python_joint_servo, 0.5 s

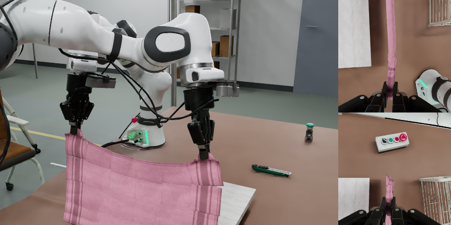R joints 30 15 4 -89 -21 105 38, 583 -225 361, 23 -24 -94, 0 -97 25, 12. L joints 64 -44 -117 -67 -46 103 -58, 165 -223 356, -1 -24 -97, 0 -97 24, 12. Camera 899 -1049 757, -43 85 -31, 89 45 0
right.servo_j([0.524, 0.264, 0.068, -1.551, -0.372, 1.836, 0.665])
right.gripper.move(0.012)
left.servo_j([1.117, -0.766, -2.046, -1.174, -0.807, 1.798, -1.017])
left.gripper.move(0.012)

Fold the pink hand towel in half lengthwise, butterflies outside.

right.servo_j([0.534, 0.322, 0.093, -1.564, -0.281, 1.993, 0.762])
right.gripper.move(0.000)
left.servo_j([0.920, -0.701, -1.909, -1.442, -0.724, 1.769, -0.922])
left.gripper.move(0.000)
